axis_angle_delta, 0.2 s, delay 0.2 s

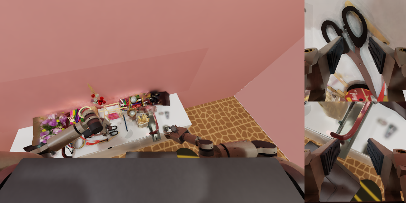R 344 -111 165, 44 37 -82, 65 -76 0, 40. L 365 331 58, 0 -1 -100, -99 11 0, 37. Base. Head 0 58. Camera 129 -2 878, 53 -1 -85, 0 -100 0

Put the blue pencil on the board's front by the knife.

right position: 0.0 0.0 0.0; gripper: 4.0
left position: 0.9 -4.6 0.0; rotation: 0.01 0.01 -1.00 23.6; gripper: 3.6
base: 0.0 0.0 0.0
